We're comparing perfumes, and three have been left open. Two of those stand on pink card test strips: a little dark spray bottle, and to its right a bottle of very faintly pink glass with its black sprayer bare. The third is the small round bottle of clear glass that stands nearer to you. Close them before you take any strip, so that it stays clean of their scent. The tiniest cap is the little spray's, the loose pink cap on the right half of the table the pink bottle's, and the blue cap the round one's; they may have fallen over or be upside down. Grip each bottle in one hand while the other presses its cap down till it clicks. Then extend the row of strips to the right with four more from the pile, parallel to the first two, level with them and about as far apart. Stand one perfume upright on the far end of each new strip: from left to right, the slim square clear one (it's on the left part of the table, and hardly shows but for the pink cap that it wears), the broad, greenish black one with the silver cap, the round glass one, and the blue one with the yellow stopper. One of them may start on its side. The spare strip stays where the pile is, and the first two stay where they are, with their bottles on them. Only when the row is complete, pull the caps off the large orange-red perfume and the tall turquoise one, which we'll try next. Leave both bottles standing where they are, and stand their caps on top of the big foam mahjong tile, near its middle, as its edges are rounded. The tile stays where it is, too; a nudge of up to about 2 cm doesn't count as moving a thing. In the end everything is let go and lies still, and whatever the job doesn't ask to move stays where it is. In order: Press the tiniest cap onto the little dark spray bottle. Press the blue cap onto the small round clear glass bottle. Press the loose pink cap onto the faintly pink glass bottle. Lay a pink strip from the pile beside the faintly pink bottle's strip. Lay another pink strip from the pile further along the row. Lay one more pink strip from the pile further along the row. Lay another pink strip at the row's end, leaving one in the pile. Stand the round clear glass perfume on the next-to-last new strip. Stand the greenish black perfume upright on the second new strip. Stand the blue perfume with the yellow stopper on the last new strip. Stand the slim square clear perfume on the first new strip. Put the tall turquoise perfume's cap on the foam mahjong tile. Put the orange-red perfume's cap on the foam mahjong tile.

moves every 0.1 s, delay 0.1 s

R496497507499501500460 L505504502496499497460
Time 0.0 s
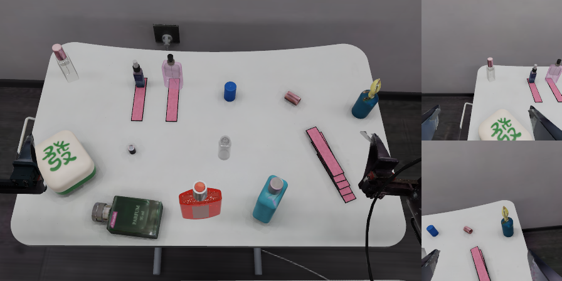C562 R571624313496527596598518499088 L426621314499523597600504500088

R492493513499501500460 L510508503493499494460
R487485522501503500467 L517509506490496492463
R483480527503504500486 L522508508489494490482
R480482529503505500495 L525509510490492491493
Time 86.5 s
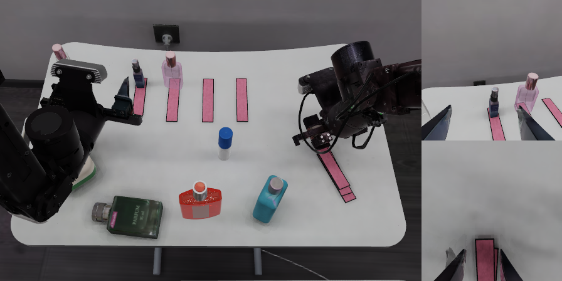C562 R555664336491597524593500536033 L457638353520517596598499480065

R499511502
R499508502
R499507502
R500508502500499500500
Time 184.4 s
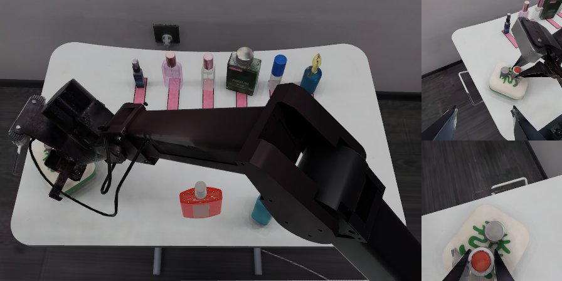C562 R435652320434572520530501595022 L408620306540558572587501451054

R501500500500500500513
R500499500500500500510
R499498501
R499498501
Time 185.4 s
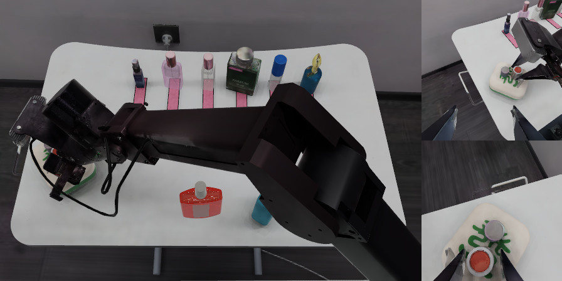C562 R435652320434573520530501595034 L408620306540558572587501451054

R506477498
R507469498
R508466497
R509468496
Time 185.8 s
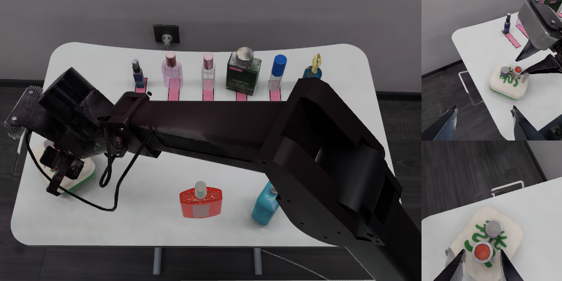C562 R436646320434572520530501595034 L408620306540558572587501451054

R509470496
R509470496
R507474497
R506477498
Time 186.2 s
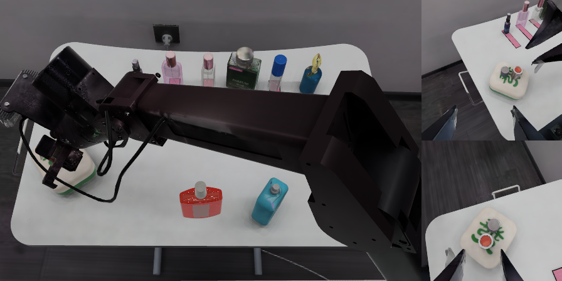C562 R440634318434573520530501595034 L408620306540558572587501451054

R504486499
R502493499
R501497500
R500496500
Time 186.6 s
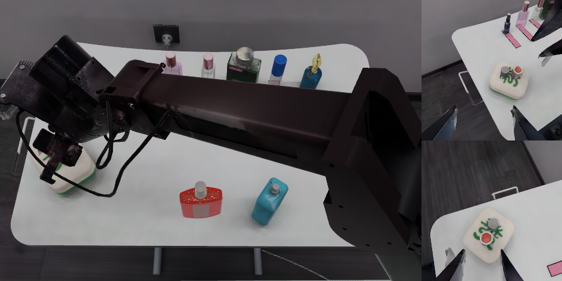C562 R441630318435573520530501595034 L408620306540558572587501451054

R500496500
R500496500
R500497500
R500498500
hold
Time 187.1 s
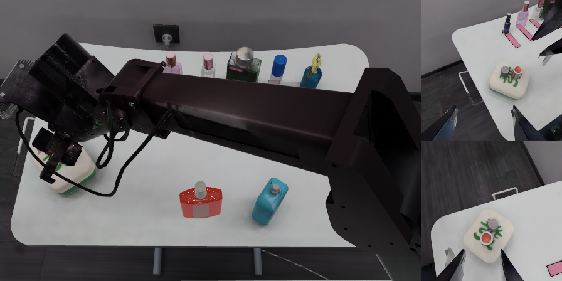C562 R441629318434573520530501595034 L408620306540558572587501451054

hold
hold
hold
hold
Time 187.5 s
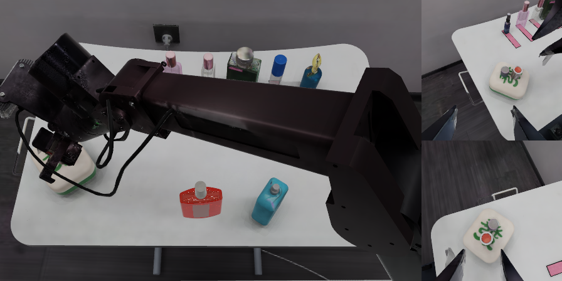C562 R441629318434573520530501595034 L408620306540558572587501451054

hold
hold
hold
hold
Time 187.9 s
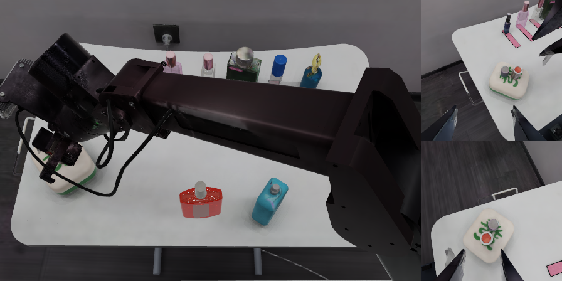C562 R441629318434573520530501595034 L408620306540558572587501451054

hold
hold
hold
hold
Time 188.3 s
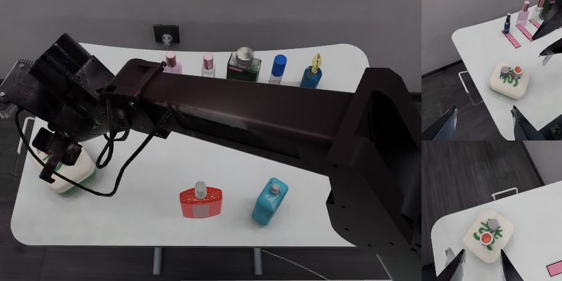C562 R441629318434573520530501595034 L408620306540558572587501451054

done
